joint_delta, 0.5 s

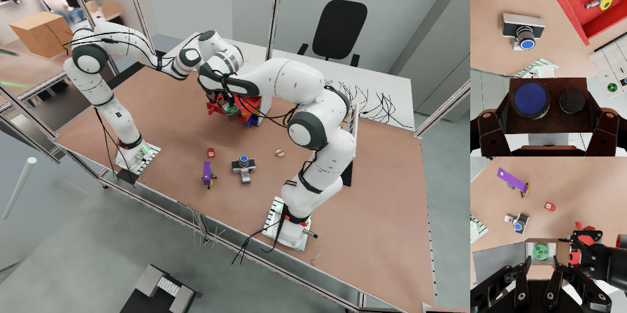R joints 46 2 24 -97 -16 97 -74, 267 -23 411, 23 -11 -97, 57 82 4, 54. L joints -20 -6 -23 -126 -60 124 -58, 311 15 355, -27 -70 -67, 79 -56 26, 73. Camera -466 -403 1069, 53 25 -81, 43 -90 0

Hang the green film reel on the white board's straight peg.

R487469489400511595493501 L499501501500499501501460
